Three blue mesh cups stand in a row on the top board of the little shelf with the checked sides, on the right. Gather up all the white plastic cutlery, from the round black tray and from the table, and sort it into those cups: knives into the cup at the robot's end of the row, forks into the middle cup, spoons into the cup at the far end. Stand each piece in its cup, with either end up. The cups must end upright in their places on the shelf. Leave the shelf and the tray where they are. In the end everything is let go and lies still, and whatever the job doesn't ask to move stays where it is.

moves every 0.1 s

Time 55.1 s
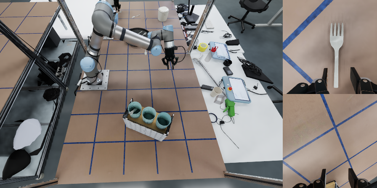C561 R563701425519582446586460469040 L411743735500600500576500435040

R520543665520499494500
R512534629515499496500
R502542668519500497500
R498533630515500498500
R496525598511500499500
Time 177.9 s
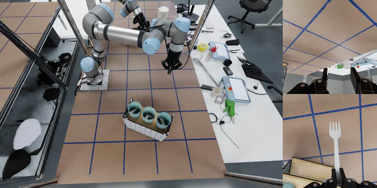C561 R545662377497598481599501488009 L515687522550567445573501568040

R456485385496521501491
R437481364495525501491
R449486398496519501491
R431482382495523502491
R446487412496518502491
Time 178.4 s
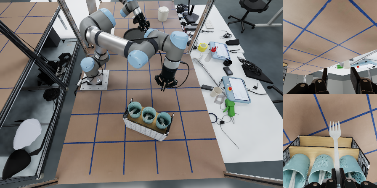C561 R529657340491597478594500465009 L515687522550567445573501568040

R432484402496520502491
R426484403496521502491
R425484409496520502491
R436487426497517502491
R454491450498511501491
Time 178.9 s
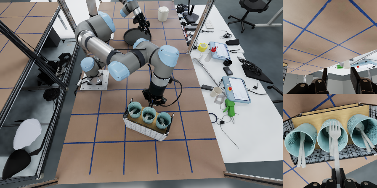C561 R510652313485596476585500447009 L515687522550567445573501568040

R472495470499507501491
R485498485500504501491
R492500493
R496501496
R498501498
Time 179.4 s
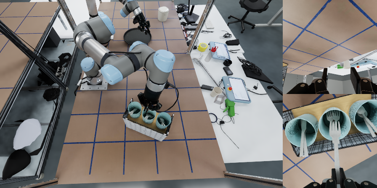C561 R505651307483596476582500443009 L515687522550567445573501568040

hold
hold
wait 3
R502507501499499500491
R506525503496499502491
R510549507493499504491
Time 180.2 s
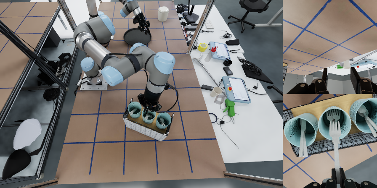C561 R505654307482595476582501443009 L515687522550567445573501568040

R512568513490500506491
R511576517489500507491
R508567517490500506491
R505548514493500504491
R502529510496500503491
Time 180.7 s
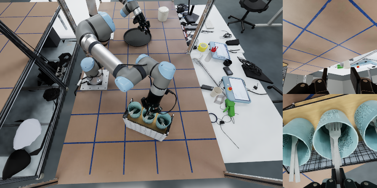C561 R508673311476591467582501443009 L515687522550567445573501568040

R501514506
R501506504
R501502502
hold
hold
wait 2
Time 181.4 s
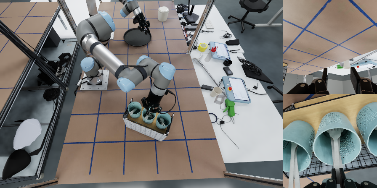C561 R508676312475591466582501443009 L515687522550567445573501568040

R500499500500500499531
R500499500500500499531
R501494502500500499531
R502487504500500500531
R503482505500500500523
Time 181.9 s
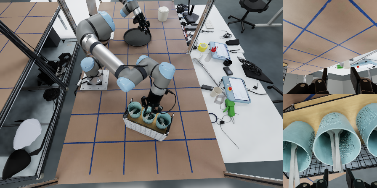C561 R508675312476591466582500443036 L515687522550567445573501568040

R504478507500500500508
R505476507
R504479506
R503484505
R502489503
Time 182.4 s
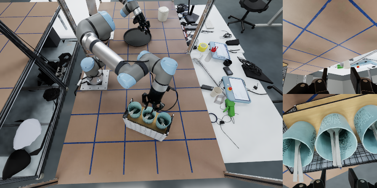C561 R509670314476591466582500443040 L515687522550567445573501568040

R501493502
R500495501
R500497501
R500497500
R500498500
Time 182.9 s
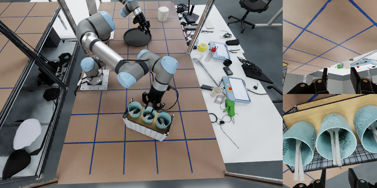C561 R509669314476591466582500443040 L515687522550567445573501568040

hold
hold
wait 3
L505503507500498500500
L518509526502494502500
L537520557504487505500
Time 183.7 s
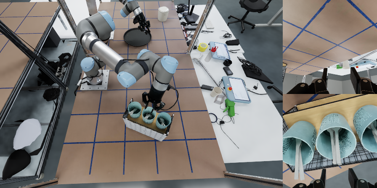C561 R509668314476591466582500443040 L517688524551568447572501569040

L555533597506480509500
L549529587505482508500
L557539621507476512500
L542530594505481509500
L546541633507474513500
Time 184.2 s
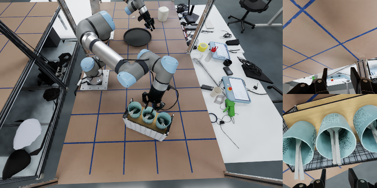C561 R509668314476591466582500443040 L531697553553575461557502582040

L534532605505480511500
L534544649507472515500
L523534618505479512500
L517546662506471517500
L510536628504477513500
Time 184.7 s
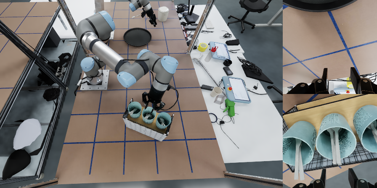C561 R509668314476591466582500443040 L540709592550584479534503594040

L497547670505470518500
L494536632503477514500
L492527599502483510500
L477535631502477514500
L479527602502482511500
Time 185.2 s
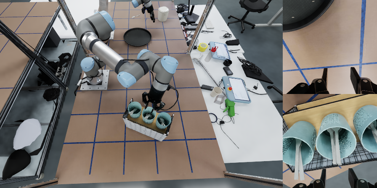C561 R509668314476591466582500443040 L538720631540591493510504599040

L457539647502474517500
L463531617501479514500
L439539647500473518500
L449530612499479514500
L427536632498474517500
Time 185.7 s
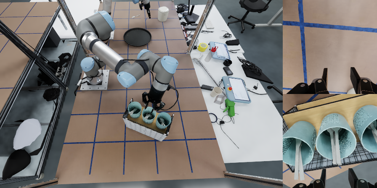C561 R509668314476591466582500443040 L524730670526597502485502599040

L441527599498481513500
L421531612497477516500
L438523583498483512500
L423526591497480514500
L416526588496480514500
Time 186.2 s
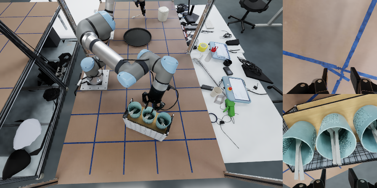C561 R509668314476591466582500443040 L504738699511599503464501593040

L415525582496480513500
L428520566496484511500
L449513544497489508500
L469508526498494505500
L484504513499497502500
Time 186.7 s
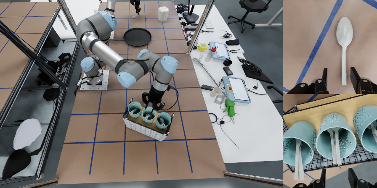C561 R509668314476591466582500443040 L484744717501600500450500587040

L492502506
L496501503
L498501501
hold
hold
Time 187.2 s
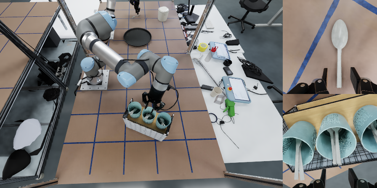C561 R509668314476591466582500443040 L483744718500600500449500586040

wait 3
L500506501
L500511501
L500515502
L499517502
L499518502500501500500
L499515502
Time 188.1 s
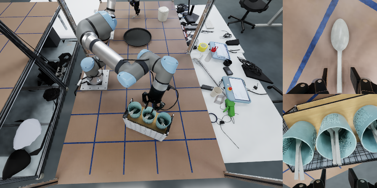C561 R509668314476591466582500443040 L483748719500600500450500586040

L499514502
L499512501
L500510501
L500508500
L500505500500500501460
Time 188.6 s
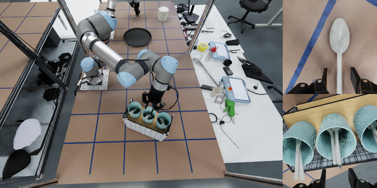C561 R509668314476591466582500443040 L483752719500600500450500587040

L500503500500500501460
L500501500500500501460
hold
L500499501500500500473
L500499501500500500488
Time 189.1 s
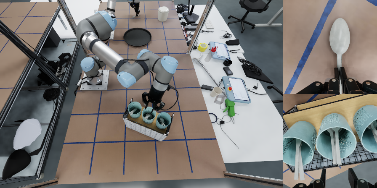C561 R509668314476591466582500443040 L483752719500600500450500587007

L500493501500500500493
L500488500500500500493
L500482500500500500493
L500477501
L500479501
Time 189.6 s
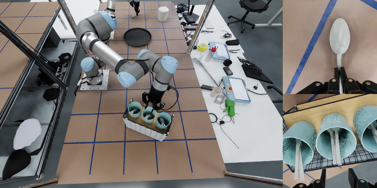C561 R509668314476591466582500443040 L482749719499600499450500587007

L500484501
L500489501
L500493501
L500495500
L500497500
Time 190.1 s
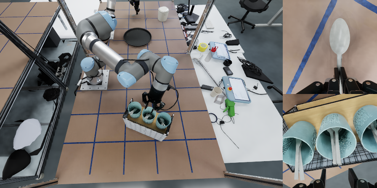C561 R509668314476591466582500443040 L483746719500600500450500587007

hold
hold
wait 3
L506500495500502499493
L523496482500506496493
L547489460500512493493
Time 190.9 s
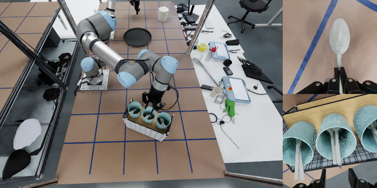C561 R509668314476591466582500443040 L484745718501600500452500588007

L576479430501520488493
L601469395500528483493
L585473409500524485493
L596465379499530482493
L569473406499523486493
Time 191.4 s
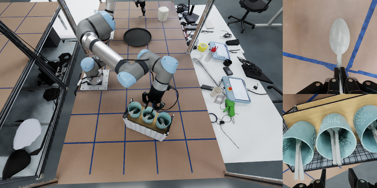C561 R509668314476591466582500443040 L510738693515599498474506597007

L580463371499530483493
L559471398499524487493
L568459356498532482493
L550467386498525486493
L553455341496534481493
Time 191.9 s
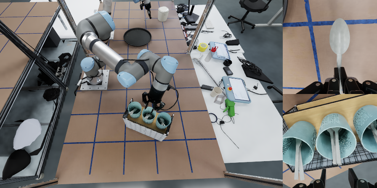C561 R509668314476591466582500443040 L530728657530595491504508600007

L537464375496526486493
L526473405497520489493
L522462369495527486493
L515470397496521489493
L510455344494532484493
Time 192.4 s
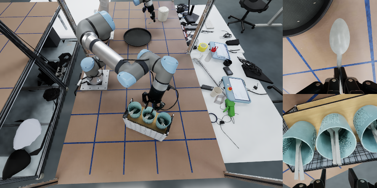C561 R509668314476591466582500443040 L540718622539589478531510595007

L505464375495525487493
L492451336493534483493
L490462373495526487493
L474452344493533484493
L476463381494525488493
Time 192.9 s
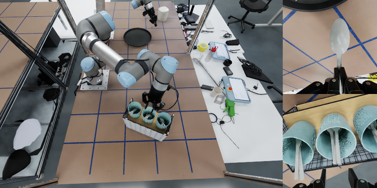C561 R509668314476591466582500443040 L540705579543581460559508580007

L461455360492530486493
L467465395494523490493
L454460381492526488493
L445458380492527488493
L454466405493522491493
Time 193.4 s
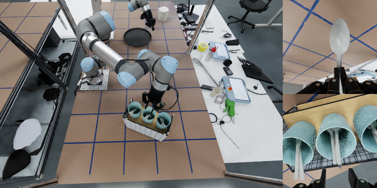C561 R509668314476591466582500443040 L529693543540572444579504561007

L453468413494520491493
L462476435495516494493
L473483456497511496493
L482490472498507497493
L490494485499504499493
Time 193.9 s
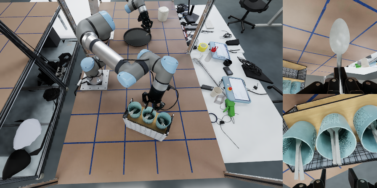C561 R509668314476591466582500443040 L519687524535567435588501548007

L495497492
L497499496
L499499498
hold
hold
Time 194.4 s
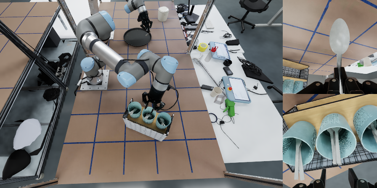C561 R509668314476591466582500443040 L518686523534567434589501546007

hold
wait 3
R505501506500499500500
R519502523501495499500
R540505551503490498500
R564509587505484497500
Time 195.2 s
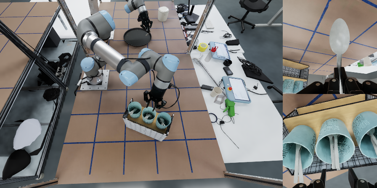C561 R514669319478591466584500446040 L518686523534567434589501546007

R583512626507478495500
R570509609506482496500
R576511639508478496500
R554507607506483497500
R559510643508478497500
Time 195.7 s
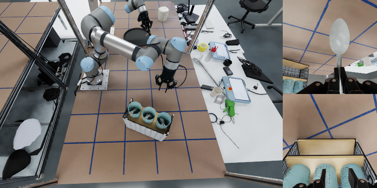C561 R535672354488594469593500464040 L518686523534567434589501546007

R543507613506483498500
R546509655509477497500
R533507622507482498500
R531509665510476498500
R520506629507481499500
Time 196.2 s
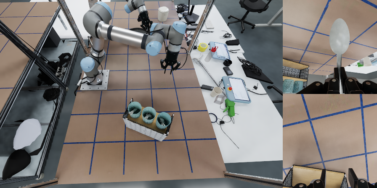C561 R548675395496597475599500485040 L518686523534567434589501546007

R514508671510476499500
R507506633508481499500
R496507670510476500500
R492505631508482500500
R479506663509477501500
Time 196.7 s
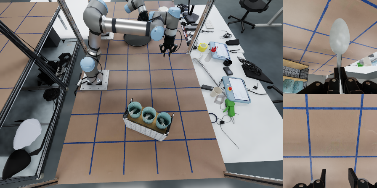C561 R549678440502599484600500507040 L518686523534567434589501547007

R479504625507482501500
R464505651509478502500
R469503615507483501500
R455503635508480502500
R463502601506485502500
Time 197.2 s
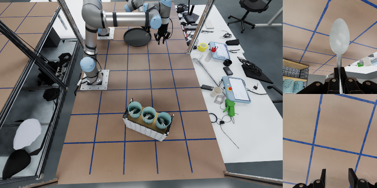C561 R540679480502600492596500527040 L518686523534567434589501547007

R451502614506483502500
R444502614506483503500
R453501590505486502500
R453501583505487502500
R462500562504490502500
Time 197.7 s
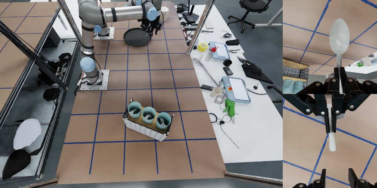C561 R526680510501600498591500542040 L518686523534567434589501547007

R473500542503493502500
R482499526502496501500
R490499514
R494499507
R496499503
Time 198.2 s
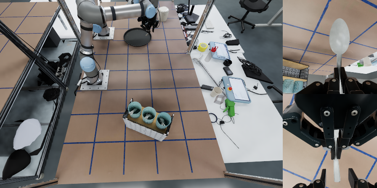C561 R521680518500600500589500546040 L518686523534567434589501547007

R497499502
R498499501
hold
hold
hold
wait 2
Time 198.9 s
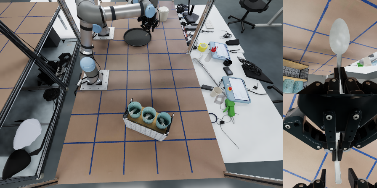C561 R520680518500600500589500546040 L518686523534567434589501547007

R501500499500500500460
R501500499500500500460
R501500499500500500460
hold
R501500499500500500471
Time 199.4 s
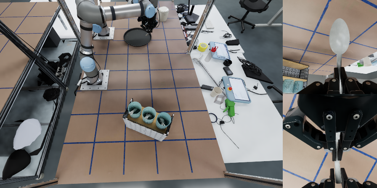C561 R520680518500600500589500546012 L518686523534567434589501546007

R501500500500500500486
R500500500500500500491
R500500500500500500491
R500500500500500500491
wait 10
L500500500500500500533
L499500500500500500533
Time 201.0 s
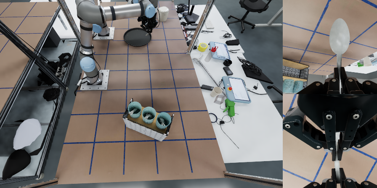C561 R520680518500600500589500546009 L518686523534567434589501546007

L499500500500500500533
L499500500500500500533
L499500499500500500523
L499500499500500500508
hold
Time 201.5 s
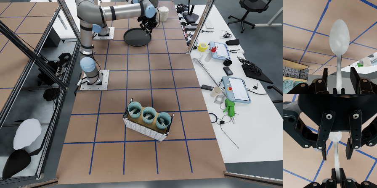C561 R520680518500600500589500546009 L518686523534567434588501547040

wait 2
R506499494
R521496477499503499491
R544490449498507498491
R570485413496512497491
R562486422497511498491
R576482389496514497491
